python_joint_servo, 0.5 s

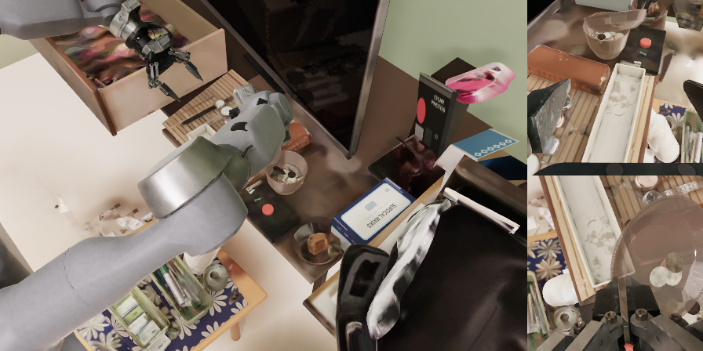R joints -119 -70 66 77 93 -19 -34, 617 -23 161, 21 44 -87, 95 -28 9, 8. L joints 141 39 -98 -65 -74 -1 64, 608 183 227, 19 -84 -51, -98 -22 0, 88. Camera 142 -593 1037, 41 44 -80, 73 -68 0
right.servo_j([-2.078, -1.219, 1.143, 1.337, 1.628, -0.332, -0.595])
right.gripper.move(0.008)
left.servo_j([2.468, 0.674, -1.717, -1.139, -1.297, -0.011, 1.119])
left.gripper.move(0.088)

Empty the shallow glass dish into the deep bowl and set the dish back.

right.servo_j([-2.178, -1.062, 1.229, 1.317, 1.885, -0.312, -0.520])
right.gripper.move(0.000)
